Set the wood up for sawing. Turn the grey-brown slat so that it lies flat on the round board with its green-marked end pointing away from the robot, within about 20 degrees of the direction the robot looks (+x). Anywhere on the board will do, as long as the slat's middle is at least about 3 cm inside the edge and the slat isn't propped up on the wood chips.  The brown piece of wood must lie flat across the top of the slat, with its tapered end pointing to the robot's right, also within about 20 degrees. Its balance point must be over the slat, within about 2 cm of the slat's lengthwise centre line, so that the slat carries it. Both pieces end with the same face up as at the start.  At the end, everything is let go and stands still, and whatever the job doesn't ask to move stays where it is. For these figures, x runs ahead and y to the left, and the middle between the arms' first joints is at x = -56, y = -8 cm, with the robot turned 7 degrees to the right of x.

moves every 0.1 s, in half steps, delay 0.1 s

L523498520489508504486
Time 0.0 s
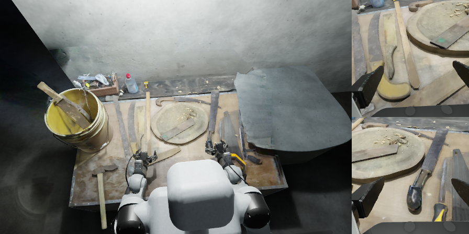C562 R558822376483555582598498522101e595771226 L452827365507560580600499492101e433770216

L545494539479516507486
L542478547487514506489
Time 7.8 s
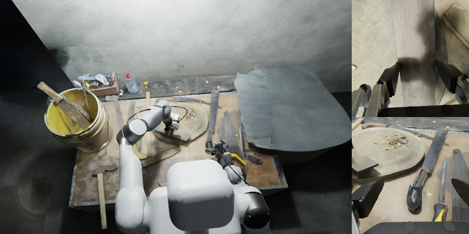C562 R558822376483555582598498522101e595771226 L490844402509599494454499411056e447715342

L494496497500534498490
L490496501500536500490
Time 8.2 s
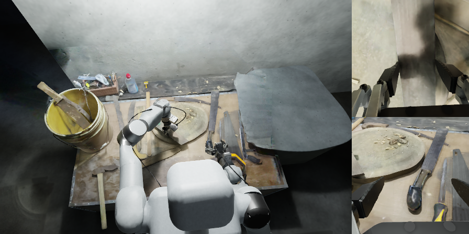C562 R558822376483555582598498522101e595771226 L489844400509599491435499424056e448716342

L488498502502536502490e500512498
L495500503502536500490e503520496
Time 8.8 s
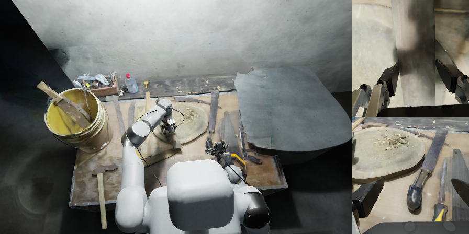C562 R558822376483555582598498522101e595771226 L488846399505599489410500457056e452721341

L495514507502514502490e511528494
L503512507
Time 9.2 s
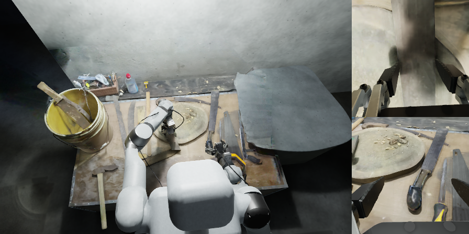C562 R558822376483555582598498522101e595771226 L487850400504599489407499463056e454726340

L497512506
L497506506
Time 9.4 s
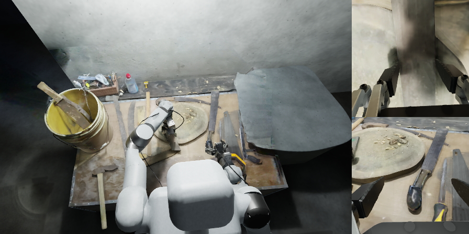C562 R558822376483555582598498522101e595771226 L487851400504599489407499463056e455727340

L497500506
L497498504
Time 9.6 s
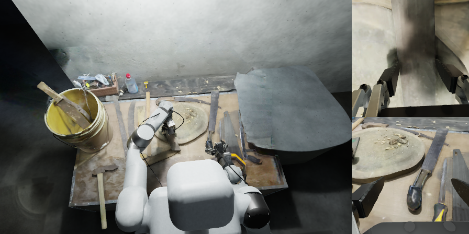C562 R558822376483555582598498522101e595771226 L487852400504599489407499463056e456727340

L499498504
L499498504
L499498504
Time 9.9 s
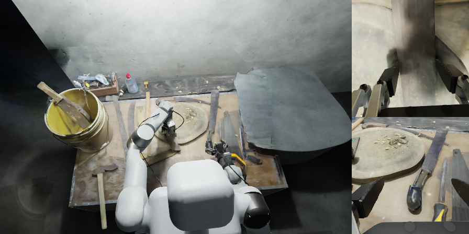C562 R558822376483555582598498522101e595771226 L487852400504599489407499462056e456727340

hold
hold
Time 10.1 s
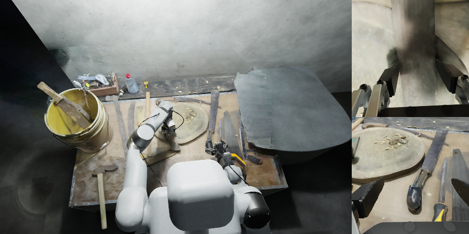C562 R558822376483555582598498522101e595771226 L487851400504599489407499462056e456727340

hold
L500498500500500500525
L500500500500500500525
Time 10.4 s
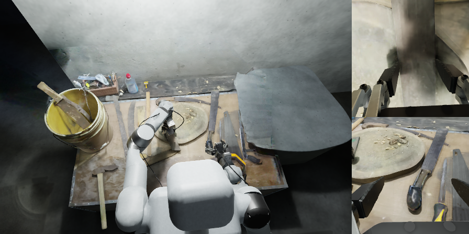C562 R558822376483555582598498522101e595771226 L487851400504599489407499463058e456727340

L498500500500500500520
L498502500500500500506
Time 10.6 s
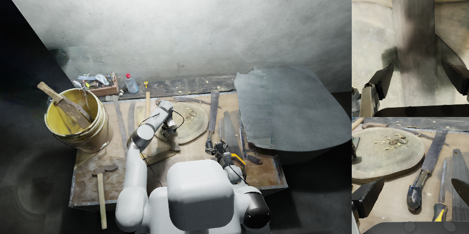C562 R558822376483555582598498522101e595771226 L487851400504599489407499463079e456727340

hold
hold
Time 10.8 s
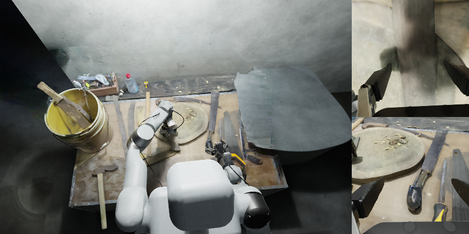C562 R558822376483555582598498522101e595771226 L487851400504599489407499463079e455727340

hold
L498474498498492500500
L498446498498484500500
L496446497502474498500
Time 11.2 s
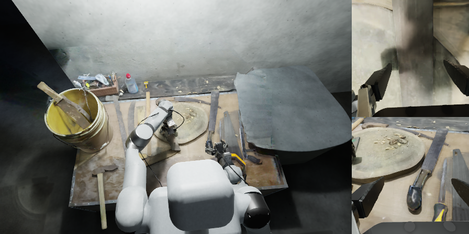C562 R558822376483555582598498522101e595771226 L487849400504599488409498459079e453725340

L498464488500468498500e428476493
L493478469498466498500e427490487
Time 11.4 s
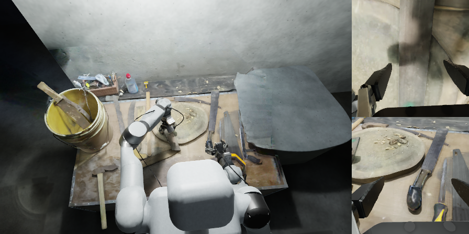C562 R558822376483555582598498522101e595771226 L485844400504599490414499449079e446720341

L497480467499464496500
L488480458499466496500
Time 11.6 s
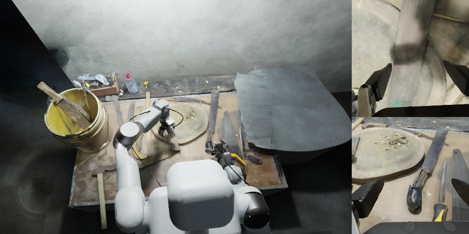C562 R558822376483555582598498522101e595771226 L483842396507599491425499434079e437719339

L486482458500466498500
L481486451498466498500
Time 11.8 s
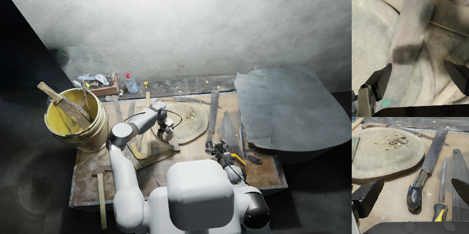C562 R558822376483555582598498522101e595771226 L482840393508599492432499427079e431717337

L484486447498468498500
L478490444500466498500
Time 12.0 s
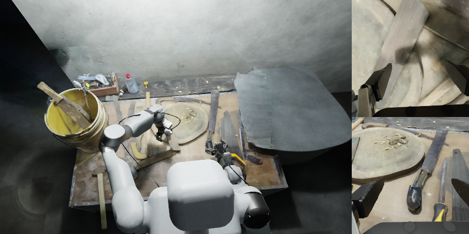C562 R558822376483555582598498522101e595771226 L478839387509599493445499417079e422715334

L478492442500466498500e426504455
L478494440498466498500e430510451
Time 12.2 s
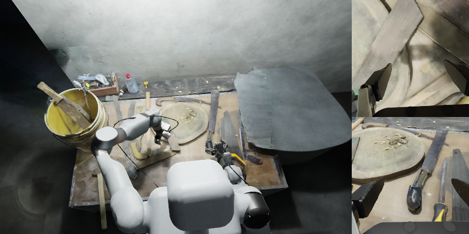C562 R558822376483555582598498522101e595771226 L475838382510599495456500410079e415715329

L482498441499466496500
L480502442499466496500
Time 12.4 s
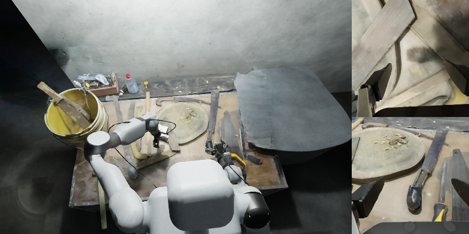C562 R558822376483555582598498522101e595771226 L473838378511599496466500406079e409716326

L478506442498466498500
L480508444498464498500
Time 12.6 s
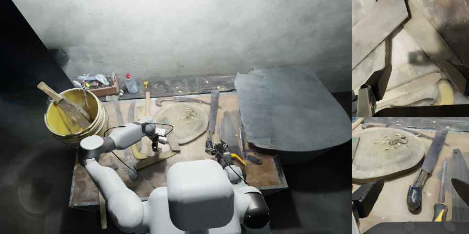C562 R558822376483555582598498522101e595771226 L470839373512599497478500402079e404717321

L484510447498464498500
L485514453500466498500
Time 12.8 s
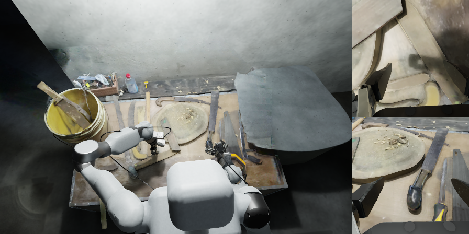C562 R558822376483555582598498522101e595771226 L467840368512599499492500400079e399718316

L490516460500468498500
L496512473498480498500
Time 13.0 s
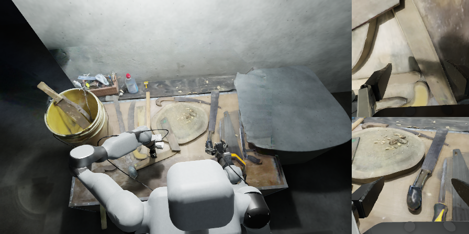C562 R558822376483555582598498522101e595771226 L465842363512599501508500400079e395720310

L499512482498482498500
L496514487500478498500e492504489
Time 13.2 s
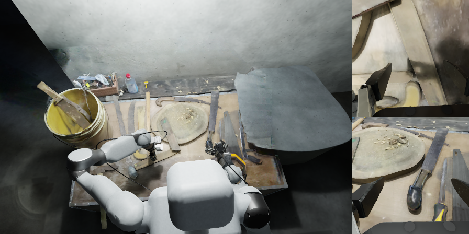C562 R558822376483555582598498522101e595771226 L465843361513599501512500401079e394722308

L494516483498478500500e493500491
L494510487498488502500
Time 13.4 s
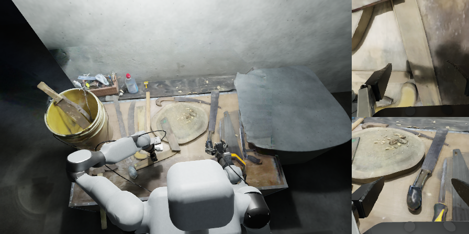C562 R558822376483555582598498522101e595771226 L464845360513599502520500402079e393722307

L499508494500490500500
L499510496500486498500
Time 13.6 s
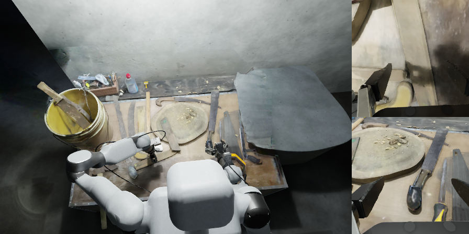C562 R558822376483555582598498522101e595771226 L464846359513599503525499403079e393722307

L497512495500486500500
L499514496500484500500e507480519
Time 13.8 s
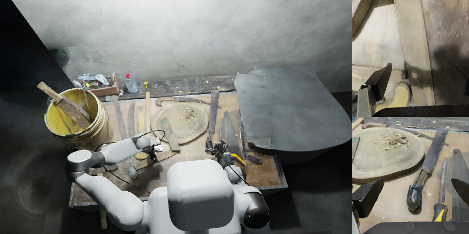C562 R558822376483555582598498522101e595771226 L464847359514599504530499405079e393721308

L499512496500488502500e510484518
L498506498
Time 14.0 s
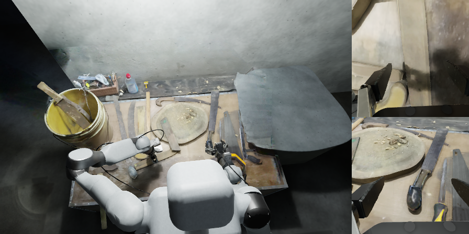C562 R558822376483555582598498522101e595771226 L464848358513599504536499407079e394720309

hold
hold
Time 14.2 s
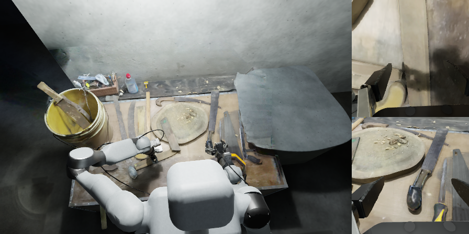C562 R558822376483555582598498522101e595771226 L464849358513599504537499407079e394719310

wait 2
L504514503
L506528503500498500500
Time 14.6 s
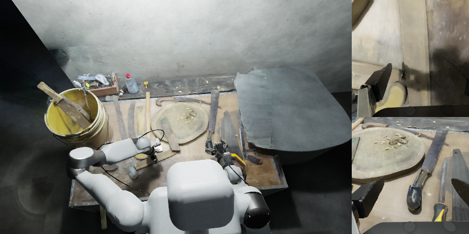C562 R558822376483555582598498522101e595771226 L464850358513599505537500407079e395720310

L506532499
L504520499e515488522
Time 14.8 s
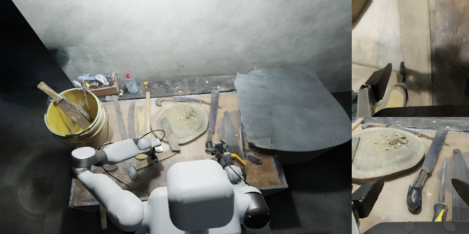C562 R558822376483555582598498522101e595771226 L464853358512599504537500407079e396721312

L502514500e516478529
L495514503
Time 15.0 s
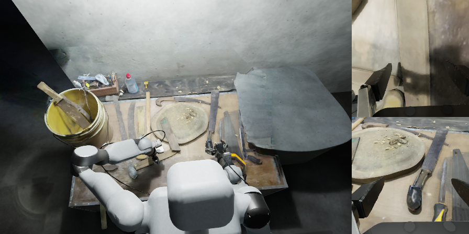C562 R558822376483555582598498522101e595771226 L466854358513599504538499407079e398720313

L496516501
L502516500
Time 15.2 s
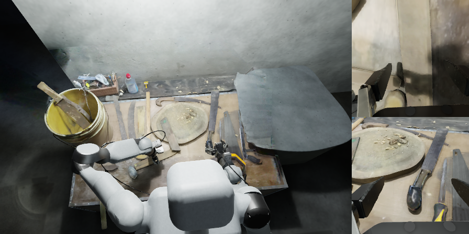C562 R558822376483555582598498522101e595771226 L465855358513599505537500407079e399720315

L502516498e519488523
L502516498e520482527
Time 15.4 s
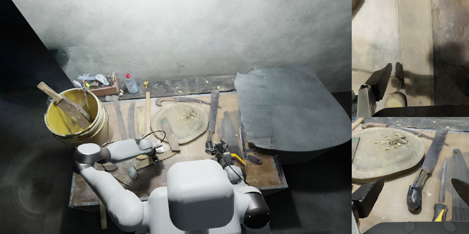C562 R558822376483555582598498522101e595771226 L466857358513599504538499407079e400720316

L493510503
L493506503500500500460
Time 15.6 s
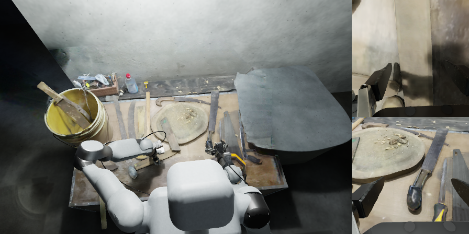C562 R558822376483555582598498522101e595771226 L466858358513599504537499407079e402718318

L498502502500500500460
L500500500500500500465
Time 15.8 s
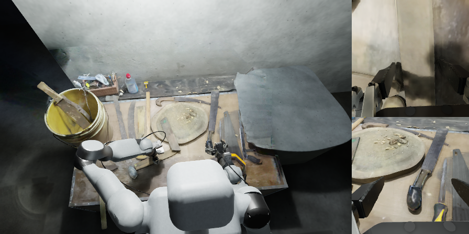C562 R558822376483555582598498522101e595771226 L465859359513599505537499407060e402718319

L500500498500500500483
L500500498500500500484
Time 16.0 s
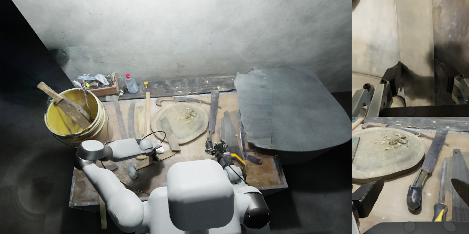C562 R558822376483555582598498522101e595771226 L465859359513599505537499407051e402718319

L500500498500500500484e503494507
Le503494507
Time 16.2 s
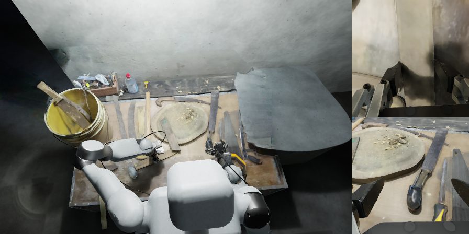C562 R558822376483555582598498522101e595771226 L465859359513599505538499407051e402718319

hold
hold
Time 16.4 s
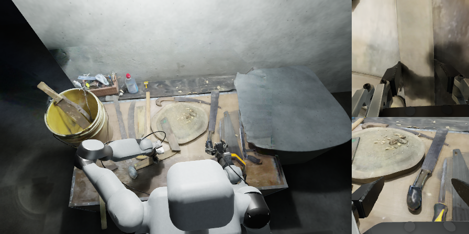C562 R558822376483555582598498522101e595771226 L465859359513599505537500407051e402718319

hold
L512494488500510500490
L524488475500520500490
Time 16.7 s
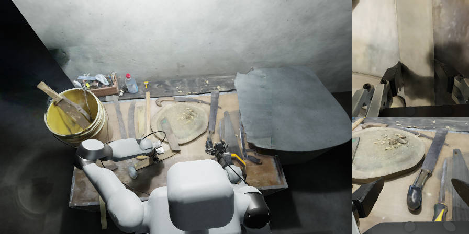C562 R558822376483555582598498522101e595771226 L466859358512599504535500406051e403717320

L533488468500524498490
L533492470500524498490e524472530
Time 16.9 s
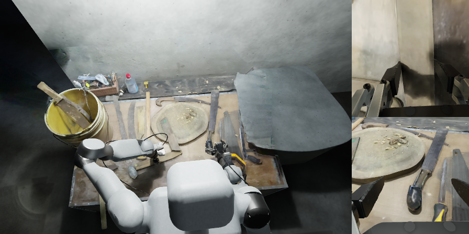C562 R558822376483555582598498522101e595771226 L469857354513599504527500404051e404715321

L519454481498514500490e509446522
L505412495
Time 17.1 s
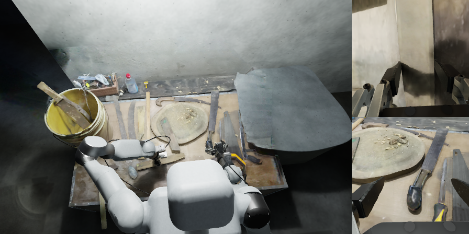C562 R558822376483555582598498522101e595771226 L471856352514599502522499402051e404713322

L509424534
L520456556
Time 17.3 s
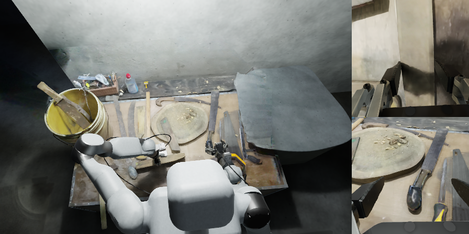C562 R558822376483555582598498522101e595771226 L472846353513599501521498402051e404706323

L521472566e541464536
L520480572e550466542
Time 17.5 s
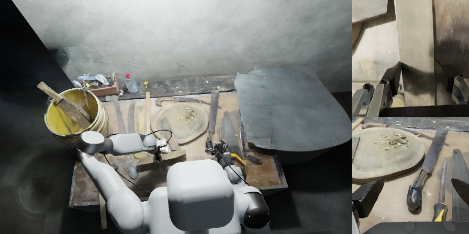C562 R558822376483555582598498522101e595771226 L474844357514599501521498402051e406704325

L517488575
L516492573
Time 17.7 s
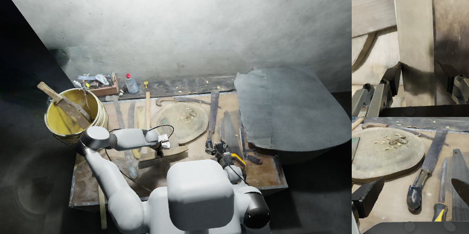C562 R558822376483555582598498522101e595771226 L476842365513599501520498402051e412701330

L519494576
L523498576e554496532
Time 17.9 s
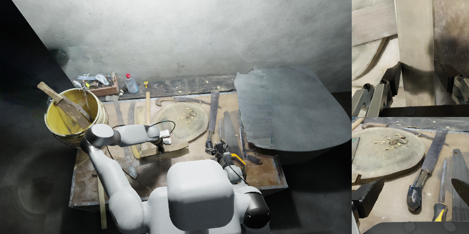C562 R558822376483555582598498522101e595771226 L478842370513599501520498402051e415701332

L521500574e556496531
L516502573
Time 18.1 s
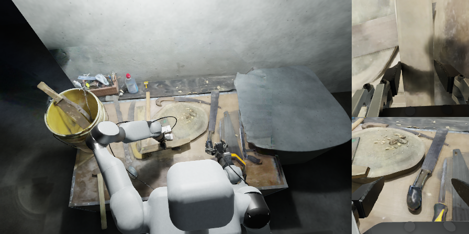C562 R558822376483555582598498522101e595771226 L481842377514599501520498402051e421701335

L515504577
L520506572
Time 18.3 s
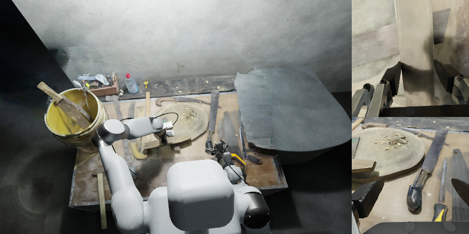C562 R558822376483555582598498522101e595771226 L482842384513599501520498402051e426702337

L519508563
L514510553
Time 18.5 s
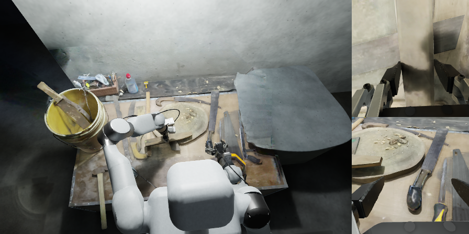C562 R558822376483555582598498522101e595771226 L485843390513599501520498402051e431704339

L510510540
L509508534
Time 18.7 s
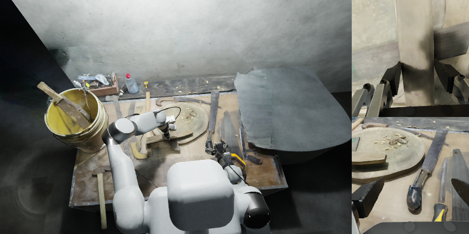C562 R558822376483555582598498522101e595771226 L486845395513599501521498402051e435707341

L508506527
L509504524
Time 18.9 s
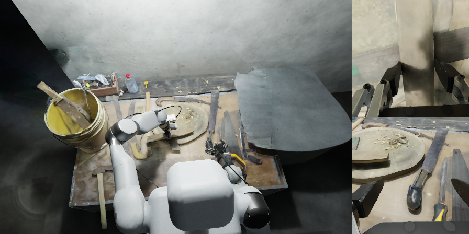C562 R558822376483555582598498522101e595771226 L487845398513599501521499402051e438709341

L507504519
L506502515e502516498
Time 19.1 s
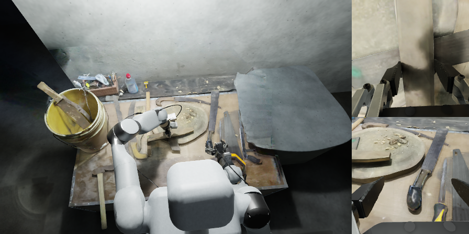C562 R558822376483555582598498522101e595771226 L487846399513599501521499402051e439710341

L503506508e497518495
L503510505
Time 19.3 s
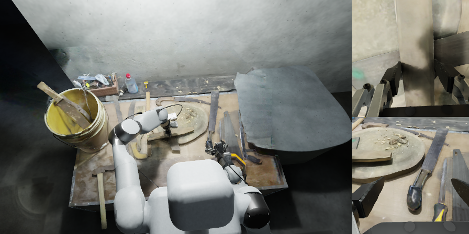C562 R558822376483555582598498522101e595771226 L488846400513599502520499402051e439711341

L497514504
L499506504
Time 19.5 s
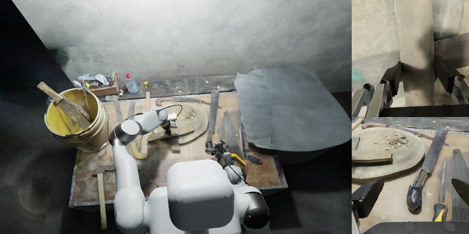C562 R558822376483555582598498522101e595771226 L488848400513599502521499402051e439713341

L504500503
hold
